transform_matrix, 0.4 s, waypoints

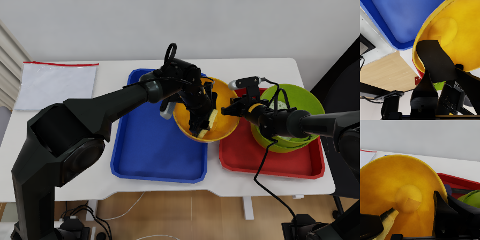R 404 -167 196, 69 22 -69, 24 -97 -6, 7. L 319 -70 244, 1 -37 -93, 93 -33 14, 55. Camera 7 17 849, 45 -1 -89, -1 -100 0
right matrix: 0.679 0.239 0.694 0.404 0.121 -0.969 0.216 -0.167 0.724 -0.063 -0.687 0.196; gripper: 0.007
left matrix: 0.356 0.934 0.015 0.319 0.870 -0.326 -0.370 -0.070 -0.341 0.145 -0.929 0.244; gripper: 0.055

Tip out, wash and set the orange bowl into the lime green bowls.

right matrix: 0.679 0.235 0.695 0.402 0.114 -0.970 0.216 -0.165 0.725 -0.067 -0.686 0.196; gripper: 0.000
left matrix: 0.422 0.888 0.182 0.384 0.894 -0.373 -0.249 -0.086 -0.153 0.268 -0.951 0.179; gripper: 0.018
